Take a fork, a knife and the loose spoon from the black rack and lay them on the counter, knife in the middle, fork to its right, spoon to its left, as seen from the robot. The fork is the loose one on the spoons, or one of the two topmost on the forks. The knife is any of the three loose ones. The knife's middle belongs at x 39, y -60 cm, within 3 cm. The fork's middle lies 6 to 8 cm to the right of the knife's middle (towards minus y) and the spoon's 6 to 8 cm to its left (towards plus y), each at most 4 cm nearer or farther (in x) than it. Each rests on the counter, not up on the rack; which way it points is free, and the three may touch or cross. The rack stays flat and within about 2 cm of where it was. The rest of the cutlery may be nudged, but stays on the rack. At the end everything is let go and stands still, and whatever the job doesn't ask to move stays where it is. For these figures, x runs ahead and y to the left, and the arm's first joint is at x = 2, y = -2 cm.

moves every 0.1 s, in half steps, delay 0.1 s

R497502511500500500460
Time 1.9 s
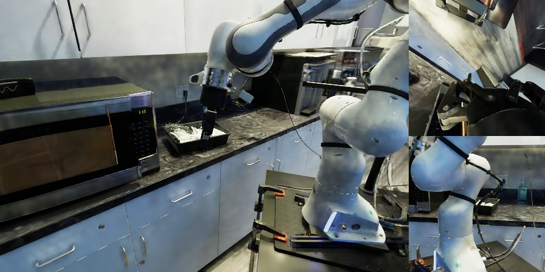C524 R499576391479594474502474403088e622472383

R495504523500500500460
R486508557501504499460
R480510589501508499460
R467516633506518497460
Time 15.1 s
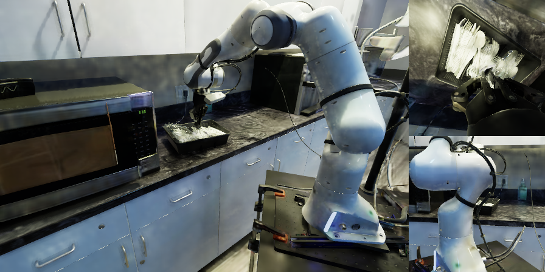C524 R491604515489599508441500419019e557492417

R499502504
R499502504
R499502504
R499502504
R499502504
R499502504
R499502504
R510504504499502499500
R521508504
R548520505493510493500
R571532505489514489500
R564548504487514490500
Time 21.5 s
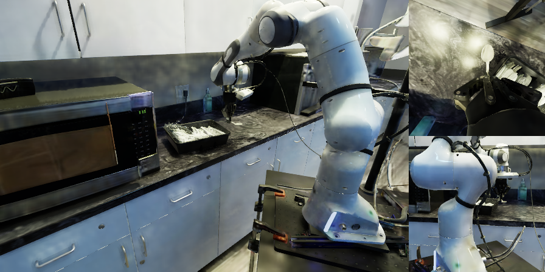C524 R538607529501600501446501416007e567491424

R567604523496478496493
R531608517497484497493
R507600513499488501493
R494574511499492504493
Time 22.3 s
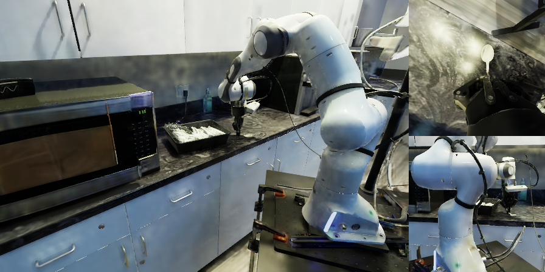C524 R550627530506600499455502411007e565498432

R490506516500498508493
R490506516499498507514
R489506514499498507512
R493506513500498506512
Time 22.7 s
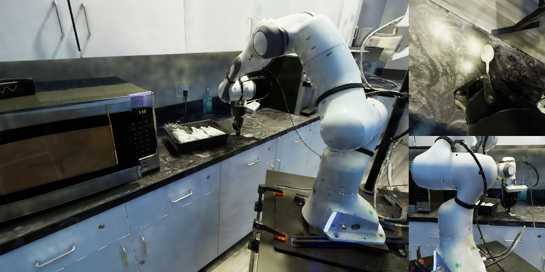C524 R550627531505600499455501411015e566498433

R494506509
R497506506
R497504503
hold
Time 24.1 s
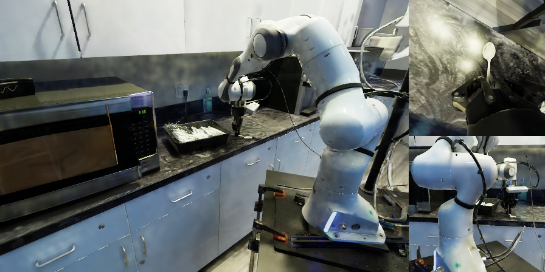C524 R549628533503600499455500411019e566499434

R497438497
R493404496500502500500
R466380495501516501500
R442368494504528504500
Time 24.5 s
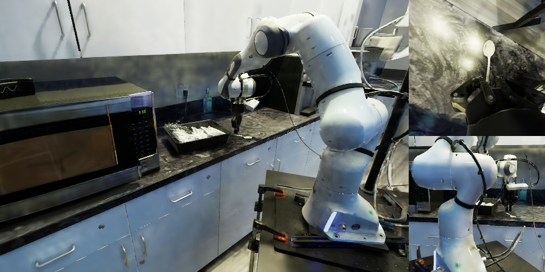C524 R547619535501600500454501411024e566497431

R407394492507542504500
R381426493509550506500
R366466494509554506500
R360494500509556506500
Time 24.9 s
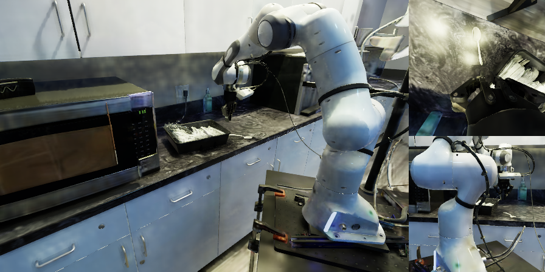C524 R529605534495600506437502423024e565493426

R356508510510558507500
R355516523514560508500
R353518530516560507500
R352518531516560507500
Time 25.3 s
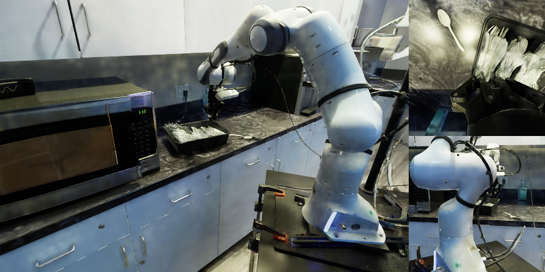C524 R509604534492599511420500440024e558496424

R360516531514552506500
R369514531513544504500
R401512529510530501500
R428512528507520501500
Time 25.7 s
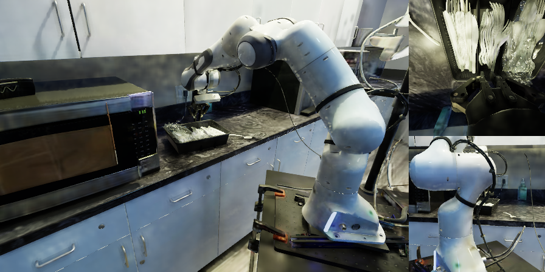C524 R486606536491598519408499461024e548505424

R463508523504512499500
R486506517501508499500
R497502511500506497500
R500502506499506496500
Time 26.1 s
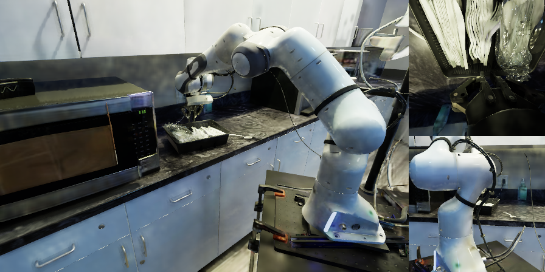C524 R482607538491597522407499464024e545510425

R500502503497506497500
R501502501497506497500
hold
hold
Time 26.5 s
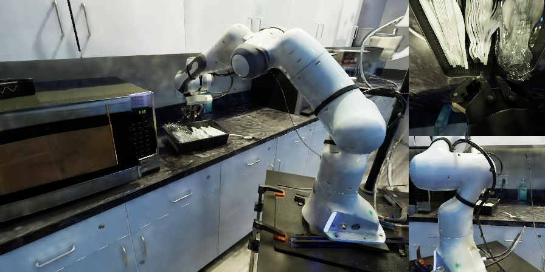C524 R482607538492597521406499465024e545510425

hold
hold
hold
hold
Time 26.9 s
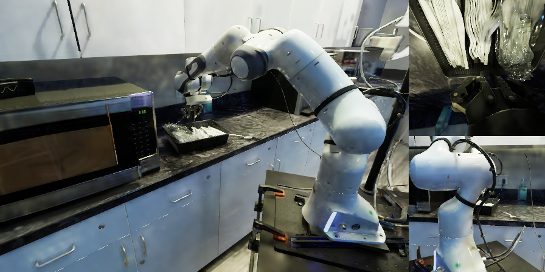C524 R482607539492598521406500466024e545511425

hold
R500510497
R501520496
R500538494
R500554494500502500500
R500552492
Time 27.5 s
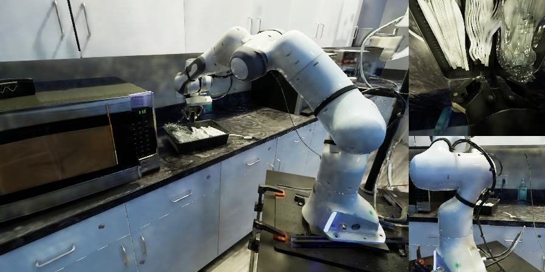C524 R482610538494598520406501467024e544512426

R497546492
R498528487
R498516482
R500506483
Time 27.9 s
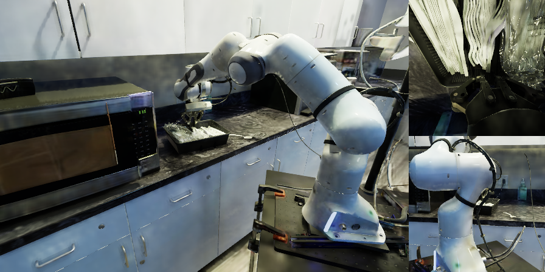C524 R483617537495598520406502467024e543515426

R501500484
R501498487
R503496489
R503496489
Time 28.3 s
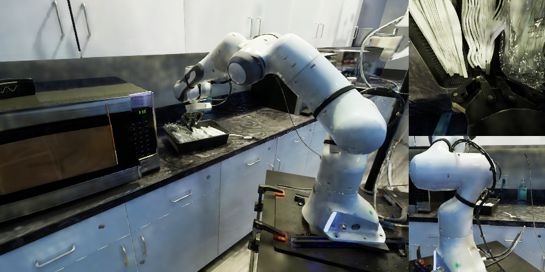C524 R483617537495598520406502467024e542515426

R503496489
R503496486501500504476
R503498486500500503476
R504500487499500501478
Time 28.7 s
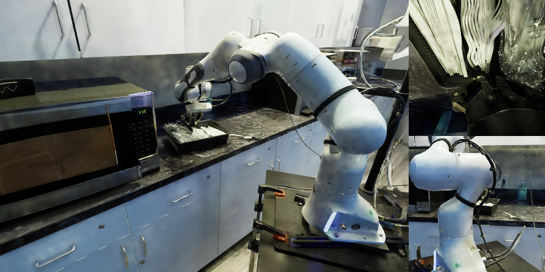C524 R482617536493597522405501468012e543513425

R504500493499500501488
R503502497500500500490
R501502501500498500490
R500498503499498499490
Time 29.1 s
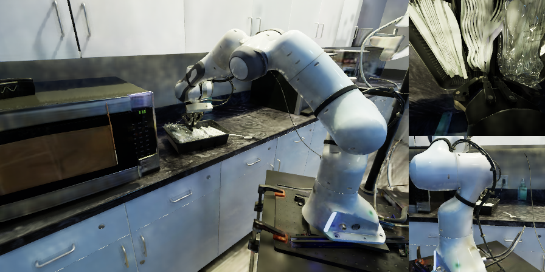C524 R483616535493597521405500468010e543512424

R500492503
R500476503
R500462503
R500442503
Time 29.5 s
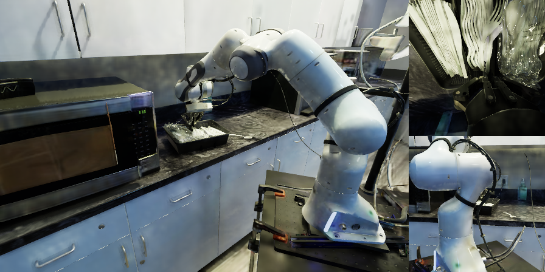C524 R482615535492597522405499468010e544511424

R504430501
R507438501
R509448503500498494490
R509470503500498492490
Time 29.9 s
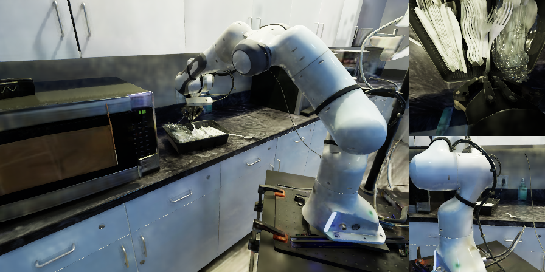C524 R481606535489597521405496468010e545507423

R511486503501498490490
R513496504501498490490
R513498504501498490490
R513498507501498490490
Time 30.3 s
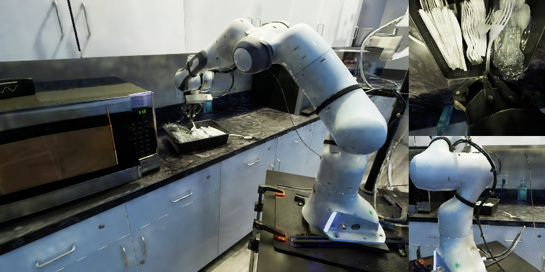C524 R481604535489597521405496468010e546506422

R513498507501498490490
R509498506501500493490
R503498506
R499498504
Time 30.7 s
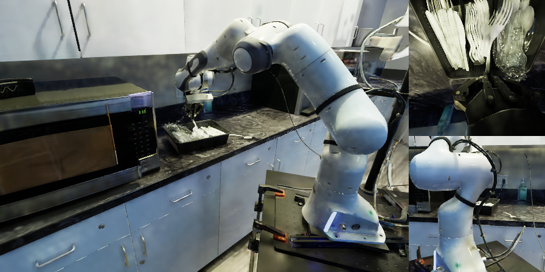C524 R483604535492597521406500467010e546506422

R497500506
R496500504
R496502507
R497502506
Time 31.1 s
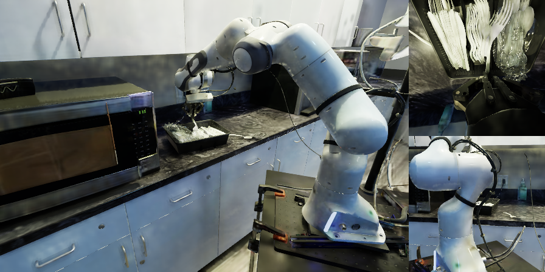C524 R483603535493597521405500467010e546506422

R497504506
R499504504
R500504503
hold
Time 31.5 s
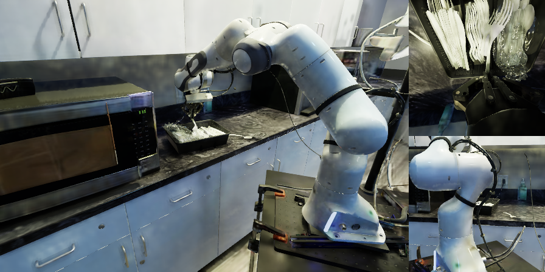C524 R483604535493597522405501468010e545507422

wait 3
R509498506
R518500510
R544500524499490499490
R565500533499480499490
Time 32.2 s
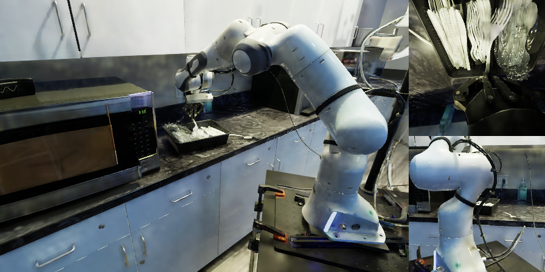C524 R484604536494597522405501468010e546507423

R585502542499464496490
R594502541497454494490
R592502537497448494490
R588498533497444494490
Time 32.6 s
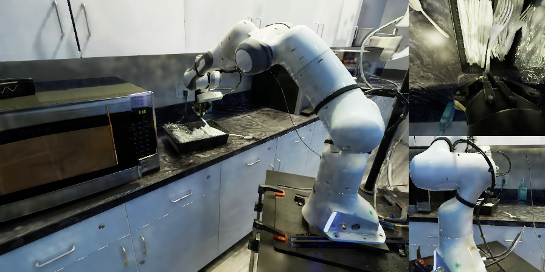C524 R499606546495598521412505453010e550507428

R585494530497442494490
R584492529497440494490
R585490527496440493490
R584490529497440492490
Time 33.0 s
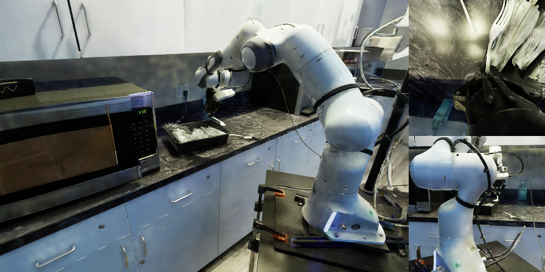C524 R512606553495598519425509434010e556507433

R582490530497440492490
R581492532497440494490
R580500533497440494490
R580508536497440494490
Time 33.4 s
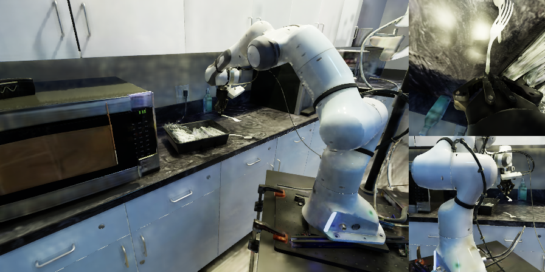C524 R527606559495599516446511417010e563507438

R574528536499440493490
R567548537499440493490
R550580532499450493490
R534604528500460494490
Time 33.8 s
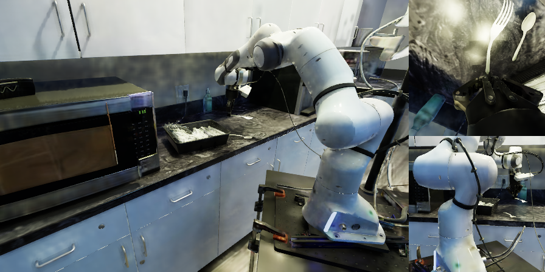C524 R542611565495599513473511404010e569511444

R514600520500472497490
R497588517503482500490
R487560516504488501490
R483538514506490503490
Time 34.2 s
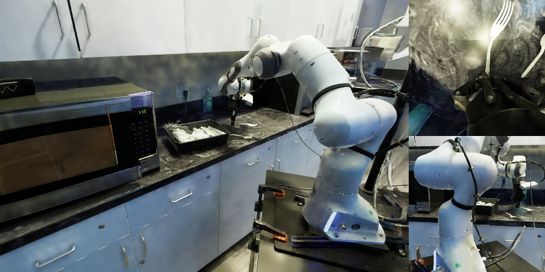C524 R546626565497599510481509402010e570517449

R485516513507492504490
R487504513507492504490
R489500511506492503490
R489498509504494504490
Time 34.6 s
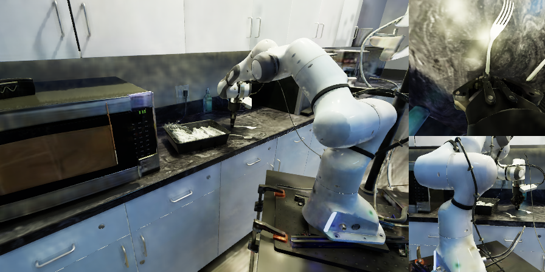C524 R545628566497599511482510402010e570520450

R489500509504494504514
R490500507504494504509
R492502506504494504509
R494502503
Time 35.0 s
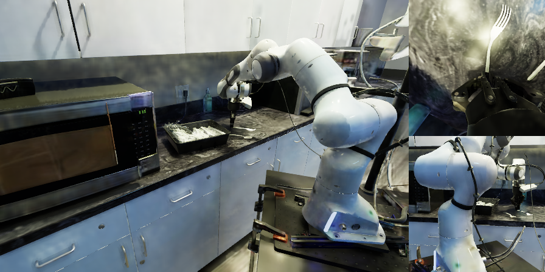C524 R545627567496599512484512402018e570520450

R497502500
hold
R499500496
R497500494
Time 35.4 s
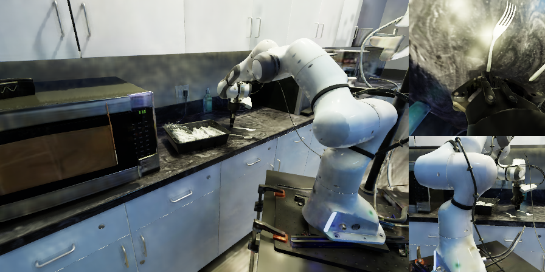C524 R544628568495599513485512402018e570520450

R499500496
R500500494
R500500494
R501498496
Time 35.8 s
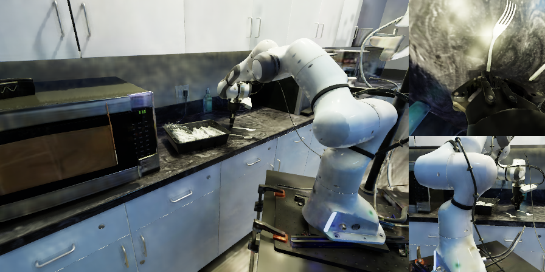C524 R544628568495599513485512402018e570520450

R500498497
R500496497
R500496497
R500486497499500499512
R500474497499500499512
